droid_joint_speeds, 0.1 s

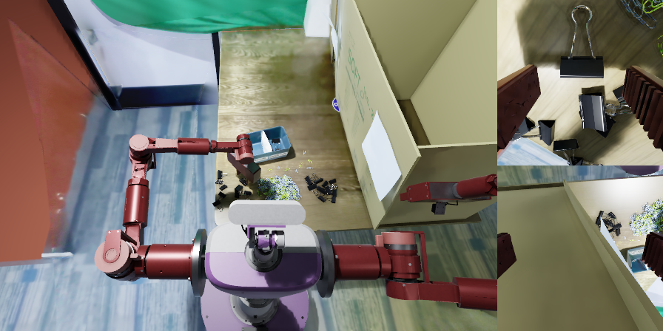R joints 109 22 -45 -115 136 114 -135, 186 -472 443, 31 5 -95, -2 100 5, 92. L joints -1 84 13 -88 -92 77 -37, 455 58 53, 0 0 -100, -72 -70 0, 57. Camera -181 38 1262, 50 0 -87, 0 -100 0

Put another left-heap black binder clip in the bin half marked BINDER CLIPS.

[0.00, 0.00, 0.00, 0.00, 0.00, 0.00, 0.00, 0.00, 0.06, 0.00, 0.05, 0.01, 0.06, -0.06, 0.00, 0.37]
